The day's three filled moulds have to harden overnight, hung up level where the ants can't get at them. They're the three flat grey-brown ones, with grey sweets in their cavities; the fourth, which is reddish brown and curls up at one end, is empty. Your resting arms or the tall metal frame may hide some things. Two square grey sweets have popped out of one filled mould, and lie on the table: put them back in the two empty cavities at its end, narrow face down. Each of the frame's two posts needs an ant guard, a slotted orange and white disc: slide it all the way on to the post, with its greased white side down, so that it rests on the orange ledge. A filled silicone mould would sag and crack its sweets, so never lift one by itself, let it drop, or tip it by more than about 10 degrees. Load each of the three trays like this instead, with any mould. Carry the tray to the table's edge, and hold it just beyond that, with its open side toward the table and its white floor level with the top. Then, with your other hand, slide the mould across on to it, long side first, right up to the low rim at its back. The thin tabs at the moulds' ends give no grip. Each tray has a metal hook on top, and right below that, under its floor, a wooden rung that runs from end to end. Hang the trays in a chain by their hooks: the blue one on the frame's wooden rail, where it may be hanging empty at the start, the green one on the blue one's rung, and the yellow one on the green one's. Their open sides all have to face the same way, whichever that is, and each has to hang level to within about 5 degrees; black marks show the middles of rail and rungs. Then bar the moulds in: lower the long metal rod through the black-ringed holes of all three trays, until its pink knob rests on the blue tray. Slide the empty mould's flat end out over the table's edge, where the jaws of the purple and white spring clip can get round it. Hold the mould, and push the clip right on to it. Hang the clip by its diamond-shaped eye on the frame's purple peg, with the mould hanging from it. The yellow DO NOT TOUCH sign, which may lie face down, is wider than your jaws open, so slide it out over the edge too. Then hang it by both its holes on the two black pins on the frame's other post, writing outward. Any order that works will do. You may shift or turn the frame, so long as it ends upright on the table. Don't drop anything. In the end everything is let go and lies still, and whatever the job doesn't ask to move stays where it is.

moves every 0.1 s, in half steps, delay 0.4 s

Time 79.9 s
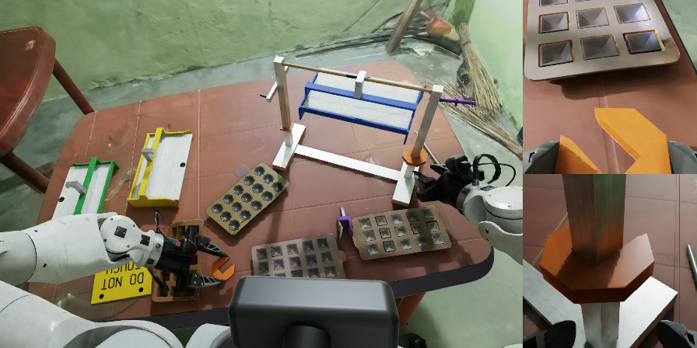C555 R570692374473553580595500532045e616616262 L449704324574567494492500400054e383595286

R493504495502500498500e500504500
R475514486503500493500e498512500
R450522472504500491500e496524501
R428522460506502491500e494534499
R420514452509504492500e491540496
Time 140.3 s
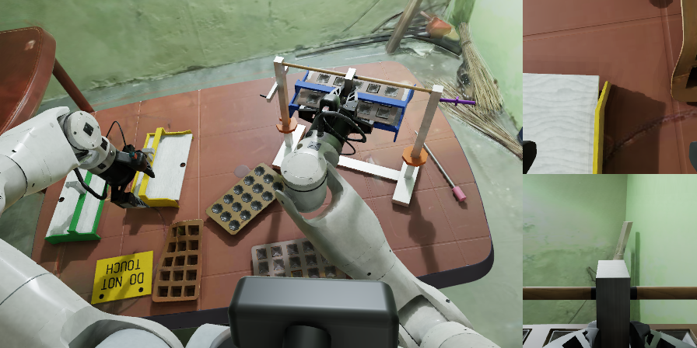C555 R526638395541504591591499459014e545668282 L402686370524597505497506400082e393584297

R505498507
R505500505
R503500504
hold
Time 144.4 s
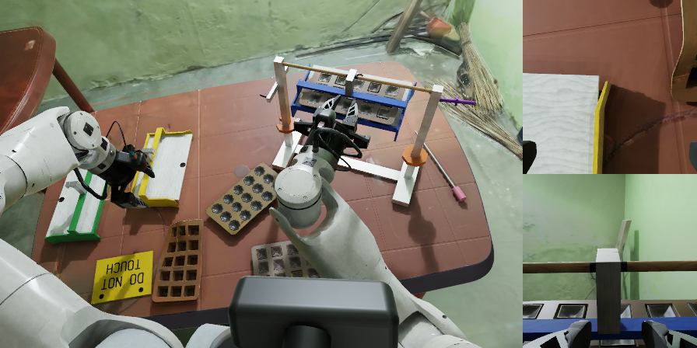C555 R524640388542504591591500458029e543671276 L402686370524597505497506400082e393584297

R494500491e488504488
R493502493e486504488
R495504493
R497500494
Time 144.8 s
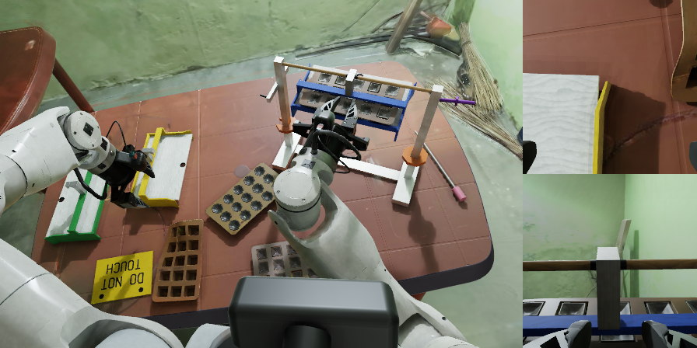C555 R523640387542504591591500458029e542671275 L402686370524597505497506400082e393584297

R497500494
R495500497
R496500499
hold
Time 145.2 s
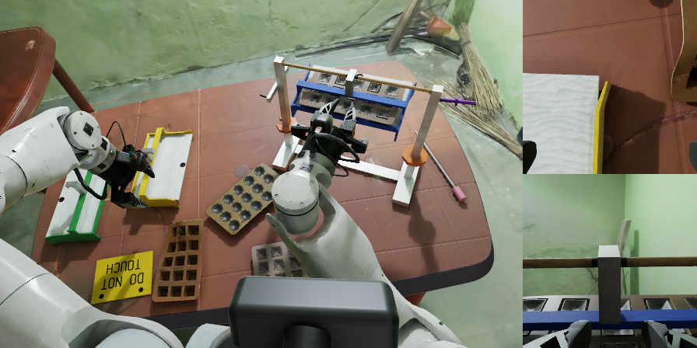C555 R522640385541504591591500458029e541672273 L402686370524597505497506400082e393584297

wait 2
R494500501504498497500e506500501
R485496507510490490500e529500503
R470496514518480478500e558500506
R457500512523470469500e585494509
R448516507525462461500e605488507
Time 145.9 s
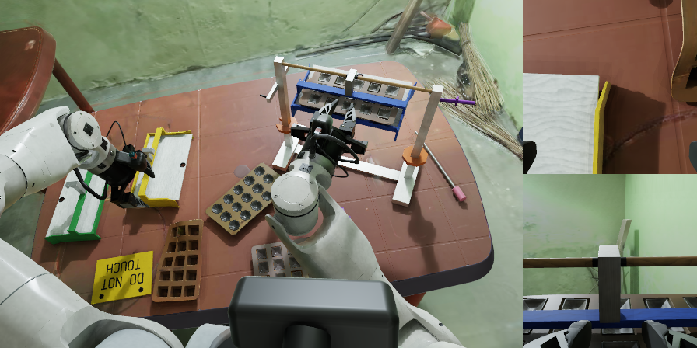C555 R522640385541504591591500459029e542672273 L402686370524597505497506400082e393584297

R445536498526454453500e616478503
R447564485521450447500e622466500
R460588471515448447500e621456494
R476606460507450448500e612448490
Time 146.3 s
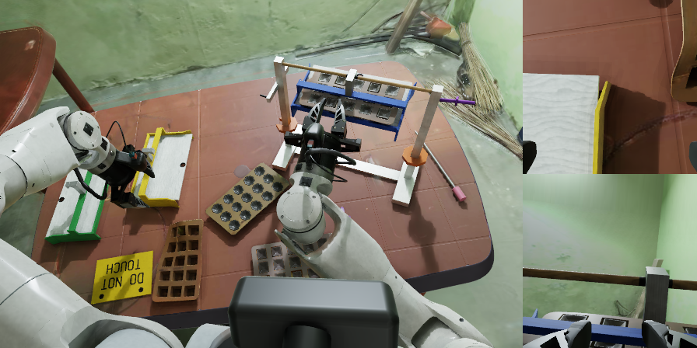C555 R515639387524485596596490474029e554671274 L402686370524597505497506400082e393584297

R498614454501454451500e599446486
R511606451496460458500e581448485
R521588458494472469500e558458485
R515554473497484482500e533474492
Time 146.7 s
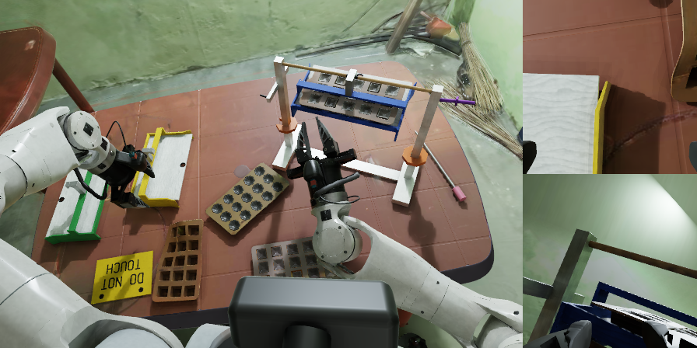C555 R505649383486469594592462502029e576665274 L402686370524597505497506400082e393584297

R508522488499494492500e512490498
R504506497
R500500500
hold
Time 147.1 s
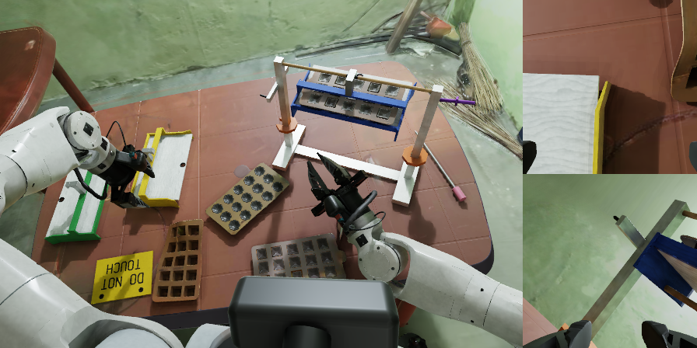C555 R506671373451480585573437527029e593655271 L402686370524597505497506400082e393584297

hold
R494500499500496498500e501496506
R473500499501484492500e505486517
R452500494499470484500e510470535
R444502492500460476500e515454548
R445508486500454467500e516440556
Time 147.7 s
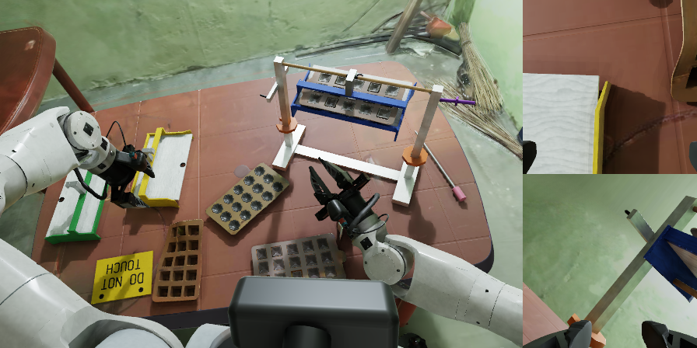C555 R506673372449482584570435529029e594653271 L402686370524597505497506400082e393584297

R460520481498452458500e519426558
R482528477497452452500e520416553
R511530480499456449500e518412545
R538532483499462449500e519412535
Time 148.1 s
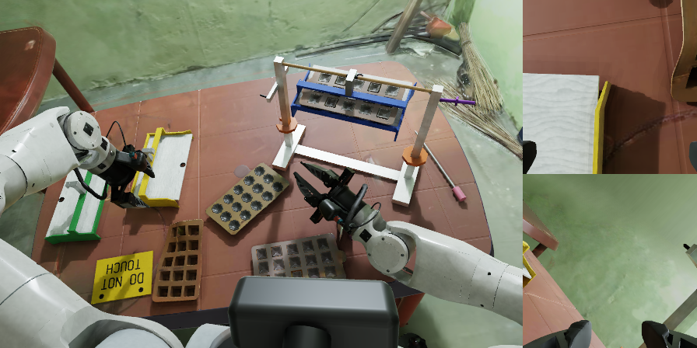C555 R497674370432489572557429542029e596649277 L402686370524597505497506400082e393584297

R557530490498470454500e516418523
R564524494497478460500e513430514
R558516497498484468500e510446508
R539506501498492480500e507466503
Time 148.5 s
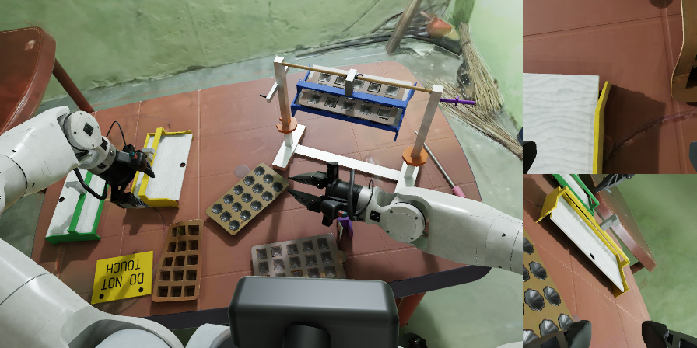C555 R493681364411521541508419558029e600631288 L402686370524597505497506400082e393584297

R519502503501498492500e502486502
R507500503
hold
hold
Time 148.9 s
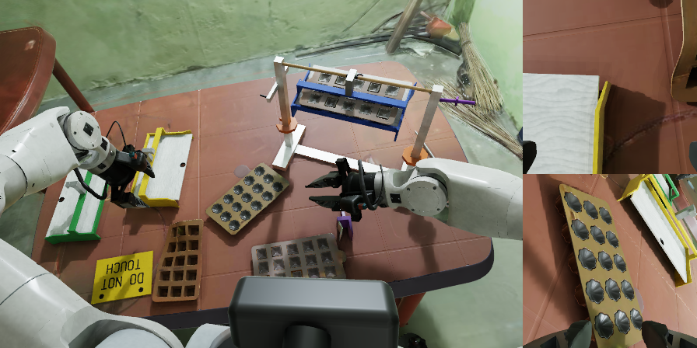C555 R502685362414543527479422558029e602619291 L402686370524597505497506400082e393584297

hold
hold
R491502494499494496500e494496509
R464510472497476486500e476480533
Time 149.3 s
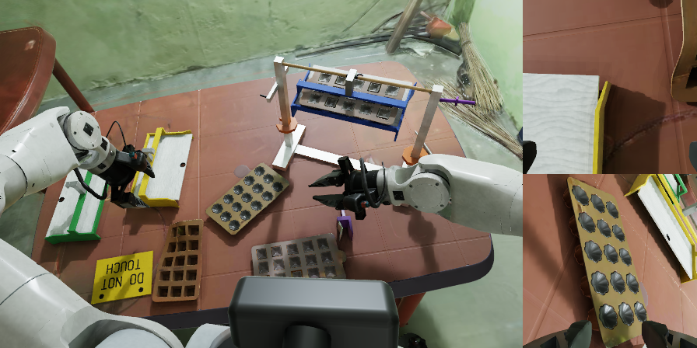C555 R505685362415546526476422558029e602617292 L402686370524597505497506400082e393584297

R442518448498452468500e449454564
R452526438502436447500e423424581
R492526447507430430500e405398578
R548522471513432416500e392380564
R595504507518440411500e387374541
R620480535521454413500e394382519
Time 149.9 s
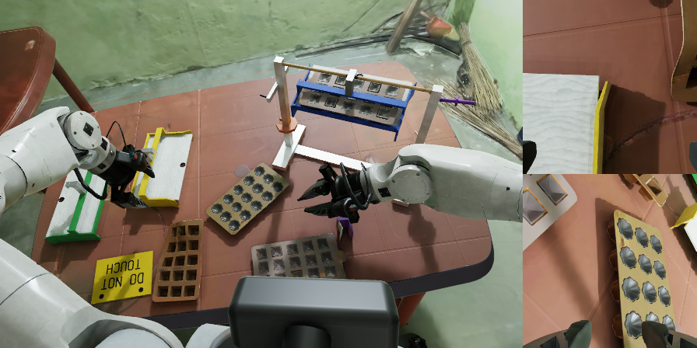C555 R497689354421561505450430550029e594610299 L402686370524597505497506400082e393584297

R615462548521468427500e415406501
R576464539514482455500e446442496
R532482519507494482500e477476496
R509496504
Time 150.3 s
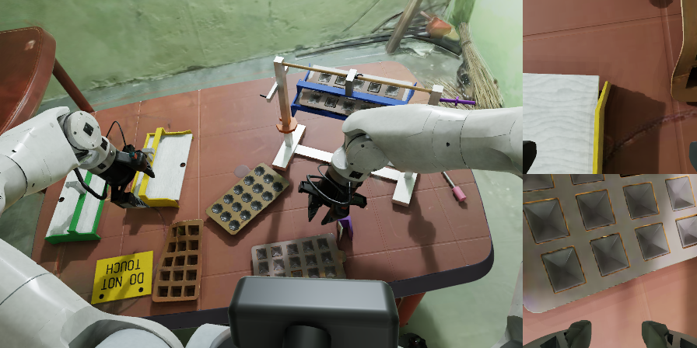C555 R508693348472595485404473511029e574589311 L402686370524597505497506400082e393584297

hold
hold
hold
R500514498500500500527
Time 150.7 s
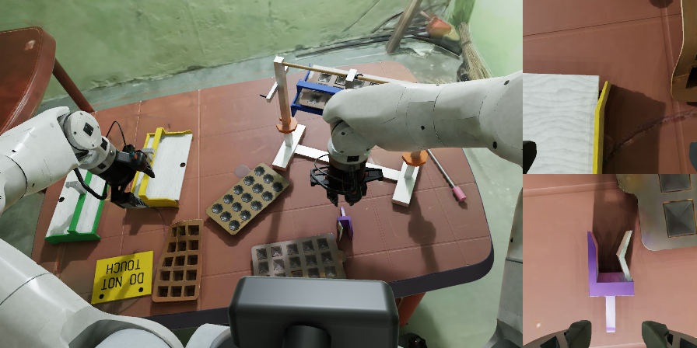C555 R521687355500600491400500499029e564578311 L402686370524597505497506400082e393584297

R500524498500500500527
R499532494498500500515
R499530496
R499530496
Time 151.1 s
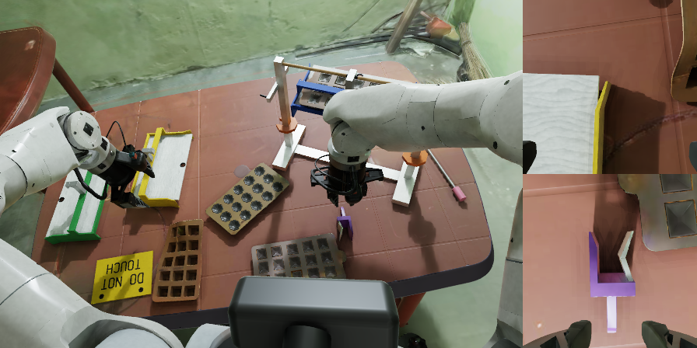C555 R521688355500600492400500499035e564578311 L402686370524597505497506400082e393584297

R500526498
R500524498
R500522498
R500520498
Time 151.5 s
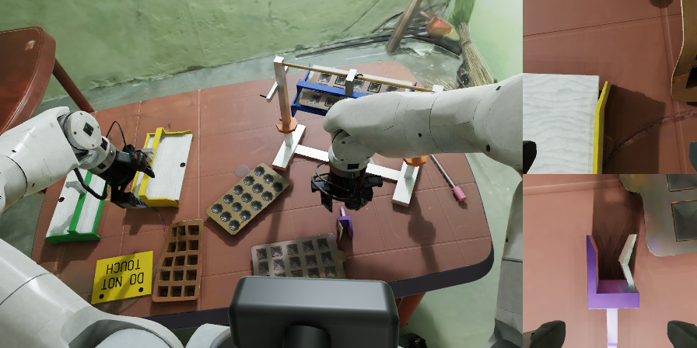C555 R521693354500600491400500499055e564581312 L402686370524597505497506400082e393584297

R500516498
R500516498
R500514498
R500514500
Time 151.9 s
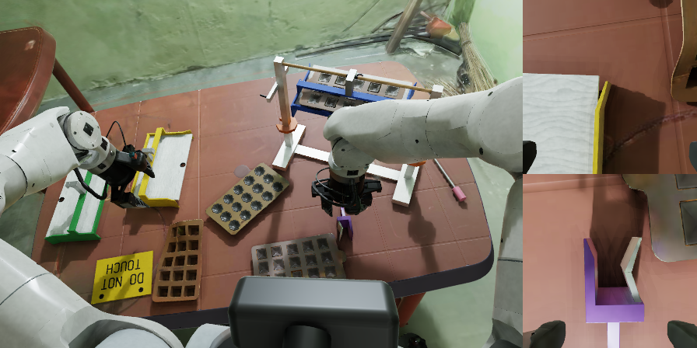C555 R521698353500600491400500499055e563583313 L402686370524597505497506400082e393584297

R498512500
R498512500
R500510500
R500510500
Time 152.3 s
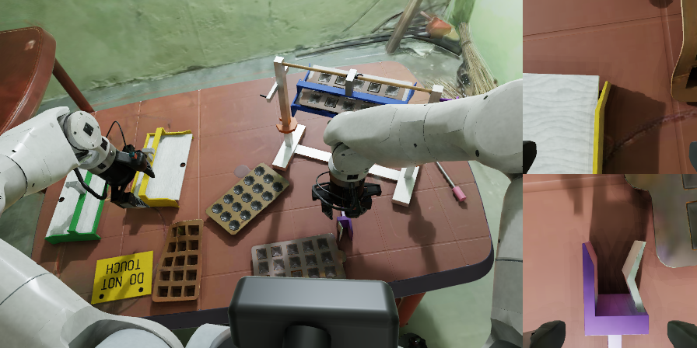C555 R522700353500600491400500499055e563585314 L402686370524597505497506400082e393584297

R500510498
R500510498
R500508500
R498508500
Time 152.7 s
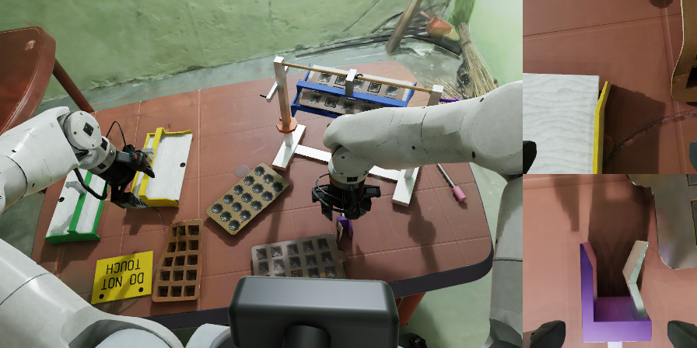C555 R521702353500600491400500499055e563586314 L402686370524597505497506400082e393584297

R498508500
R500510498
R500510500
R500508500
